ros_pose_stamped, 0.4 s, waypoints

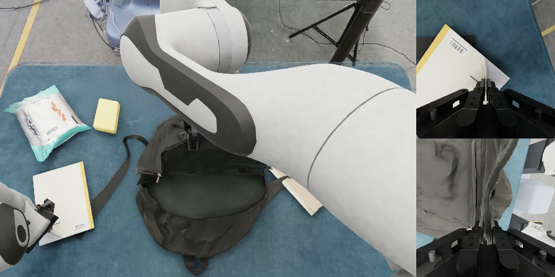R 488 26 255, -45 1 -89, -88 -16 44, 9. L 318 426 46, -8 5 -100, -86 50 9, 3. Camera 242 -20 847, 39 2 -92, 2 -100 -1
right_pose: {position: {x: 0.4876, y: 0.0261, z: 0.2548}, orientation: {x: 0.742, y: -0.630, z: -0.178, w: 0.145}}
right_gripper: {position: 0.0086}
left_pose: {position: {x: 0.3178, y: 0.4261, z: 0.0460}, orientation: {x: 0.499, y: -0.865, z: -0.042, w: 0.021}}
left_gripper: {position: 0.0028}

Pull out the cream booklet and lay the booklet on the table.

right_pose: {position: {x: 0.4877, y: 0.0262, z: 0.2550}, orientation: {x: 0.742, y: -0.630, z: -0.178, w: 0.145}}
right_gripper: {position: 0.0000}
left_pose: {position: {x: 0.3165, y: 0.4192, z: 0.0399}, orientation: {x: 0.508, y: -0.860, z: -0.037, w: 0.023}}
left_gripper: {position: 0.0416}
